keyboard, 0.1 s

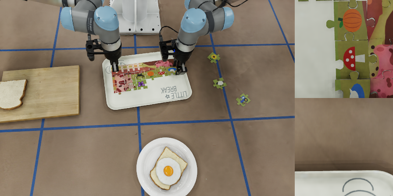R -106 811 513, -1 100 0, -18 0 98, 0. L 180 810 519, -1 100 0, -17 0 98, 45. Camera 828, 5 91 41, 100 -5 0

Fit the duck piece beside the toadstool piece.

L> x8
